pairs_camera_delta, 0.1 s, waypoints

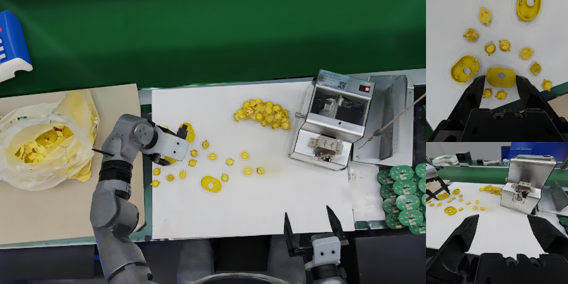R 198 152 725, -13 -85 51, 99 -17 -3, 82. L -98 28 858, 38 30 87, -34 92 -17, 51. Camera 851, -6 -20 -98

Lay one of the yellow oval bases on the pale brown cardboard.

L: position x=-3 y=+0 z=-15 rotation rx=-0.5 ry=-0.4 rz=-0.5 grip=-7
